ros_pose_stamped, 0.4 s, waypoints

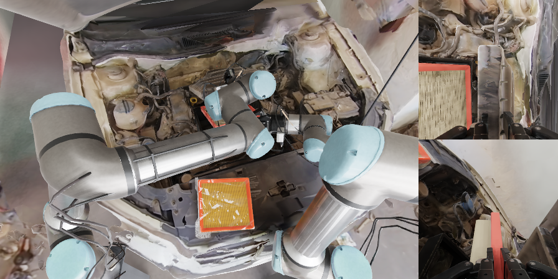R 517 -117 197, 20 95 -24, 33 17 93, 13. L 609 -49 291, 66 25 -71, 67 24 70, 23. Camera -86 24 983, 55 -1 -84, 1 -100 2
right_pose: {position: {x: 0.5172, y: -0.1165, z: 0.1975}, orientation: {x: -0.197, y: -0.763, z: -0.615, w: 0.025}}
right_gripper: {position: 0.0130}
left_pose: {position: {x: 0.6085, y: -0.0490, z: 0.2911}, orientation: {x: 0.531, y: 0.757, z: 0.314, w: 0.216}}
left_gripper: {position: 0.0232}

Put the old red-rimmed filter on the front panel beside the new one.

right_pose: {position: {x: 0.4575, y: -0.2127, z: 0.2211}, orientation: {x: -0.128, y: -0.792, z: -0.597, w: 0.024}}
right_gripper: {position: 0.0000}
left_pose: {position: {x: 0.6085, y: -0.0490, z: 0.2913}, orientation: {x: 0.531, y: 0.757, z: 0.313, w: 0.216}}
left_gripper: {position: 0.0003}
